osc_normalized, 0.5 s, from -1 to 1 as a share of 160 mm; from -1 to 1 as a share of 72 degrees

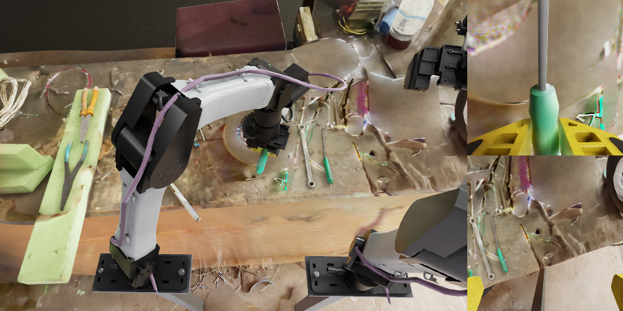R 257 -342 300, 43 -11 -90, -25 -97 0, 94. L 281 -43 62, 3 -2 -100, -32 -95 1, 19. Camera -120 -2 710, 51 5 -86, 2 -100 -4

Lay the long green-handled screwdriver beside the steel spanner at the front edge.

[0.000, 0.000, 0.000, 0.000, 0.000, 0.000, -1.00, -0.069, -0.298, -0.197, 0.002, 0.000, 0.141, 1.00]
